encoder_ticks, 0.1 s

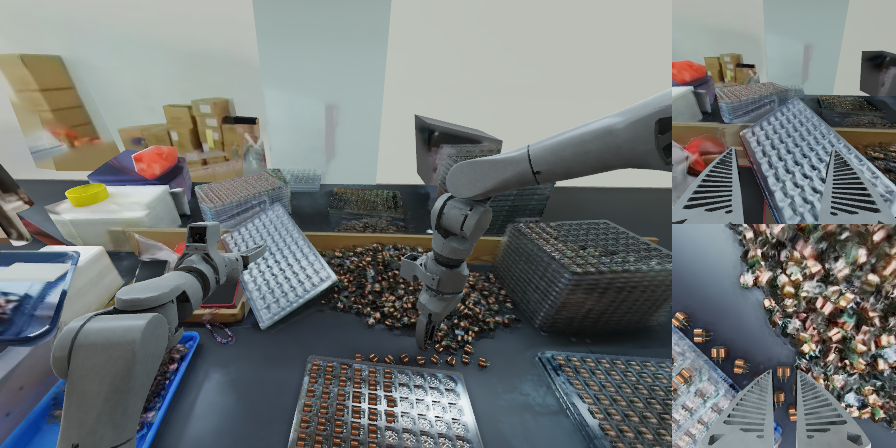R joints 40 -38 -133 -98 124 -57 -17, 309 -197 35, 0 0 -100, 63 -78 0, 29. L joints 83 2 -7 -146 -3 63 -5, 447 268 203, 94 0 -34, 0 -100 0, 119. Base. Camera -119 25 600, 87 0 -50, 0 -100 1
2505,1614,530,935,3454,1400,1856,29,2989,2069,1968,386,2019,2769,1992,119,0,0,2048

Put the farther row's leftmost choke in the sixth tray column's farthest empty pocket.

2500,1615,529,937,3451,1403,1857,30,2989,2069,1968,386,2019,2769,1992,119,0,0,2048
